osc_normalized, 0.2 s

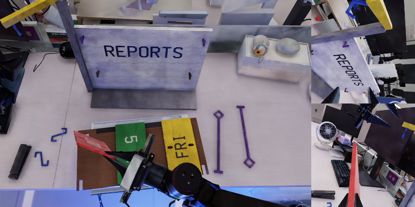R 215 66 302, 46 87 15, 79 -48 38, 5. L 393 241 428, 88 -38 -28, 15 -33 93, 30. Camera 6 -6 899, 49 -7 -87, -10 -99 3

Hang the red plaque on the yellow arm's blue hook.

[0.118, -0.045, 0.093, 0.370, 0.532, 0.041, 1.00, -0.274, -0.071, -0.112, 0.077, 0.136, -0.410, 0.32]
